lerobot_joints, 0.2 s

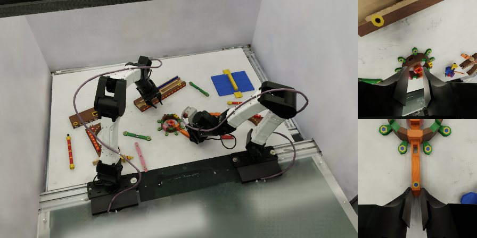R joints 64 76 20 8 18 18, 164 -74 19, 57 43 -70, 61 -79 1, 14. L joints -28 116 90 -48 14 -43, 347 54 84, 13 -33 -93, 20 -91 35, 26. Camera -595 162 1148, 61 -14 -78, -22 -98 0
{"right_j1.pos": 63.5, "right_j2.pos": 76.5, "right_j3.pos": 20.4, "right_j4.pos": 8.5, "right_j5.pos": 18.3, "right_j6.pos": 18.4, "right_grip.pos": 16, "left_j1.pos": -28.0, "left_j2.pos": 115.9, "left_j3.pos": 89.9, "left_j4.pos": -47.5, "left_j5.pos": 13.7, "left_j6.pos": -42.6, "left_grip.pos": 30}

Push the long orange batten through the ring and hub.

{"right_j1.pos": 63.5, "right_j2.pos": 76.5, "right_j3.pos": 20.4, "right_j4.pos": 8.5, "right_j5.pos": 18.3, "right_j6.pos": 18.4, "right_grip.pos": 14, "left_j1.pos": -30.4, "left_j2.pos": 127.0, "left_j3.pos": 102.6, "left_j4.pos": -65.5, "left_j5.pos": 4.7, "left_j6.pos": -64.8, "left_grip.pos": 29}
